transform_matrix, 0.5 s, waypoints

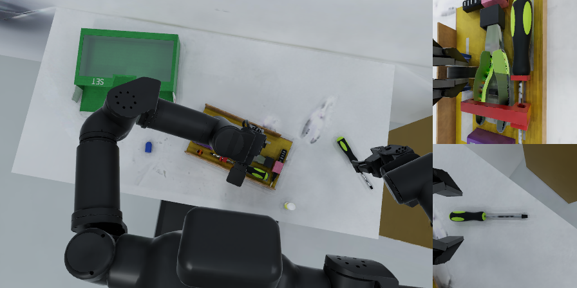R 335 -396 94, 17 16 -97, -67 74 1, 64. L 348 -47 62, 30 -7 -95, 22 98 0, 20. Camera 153 29 1191, 13 3 -99, 17 -98 0
right matrix: -0.720 -0.673 0.169 0.335 -0.654 0.740 0.160 -0.396 -0.233 0.005 -0.972 0.094; gripper: 0.064
left matrix: -0.927 0.220 0.304 0.348 0.209 0.976 -0.069 -0.047 -0.312 0.000 -0.950 0.062; gripper: 0.020

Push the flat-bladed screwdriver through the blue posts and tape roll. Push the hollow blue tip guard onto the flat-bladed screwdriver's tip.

right matrix: -0.720 -0.674 0.168 0.335 -0.654 0.739 0.161 -0.397 -0.233 0.006 -0.973 0.094; gripper: 0.066
left matrix: -0.926 0.221 0.305 0.346 0.209 0.975 -0.072 -0.046 -0.313 -0.003 -0.950 0.070; gripper: 0.036
